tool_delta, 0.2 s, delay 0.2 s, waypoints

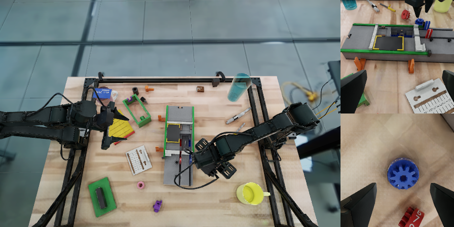R 184 876 170, 0 100 0, -68 0 74, 56. L -188 741 272, 84 53 1, 2 0 -100, 80. Camera 937, -1 91 42, 100 1 0

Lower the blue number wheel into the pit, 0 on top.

R500501515499499499499 L500500500500500500501
